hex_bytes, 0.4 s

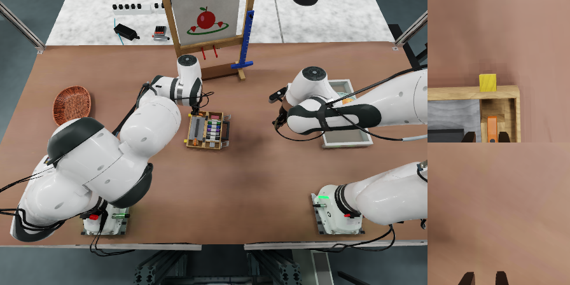R 307 812 403, 1 100 0, 82 0 57, 19. L -102 857 509, -1 100 1, 13 -1 99, 21. Camera 928, -1 93 36, 100 1 0

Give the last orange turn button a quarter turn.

800800800800800800C657FE80A85F8027FA80BC68
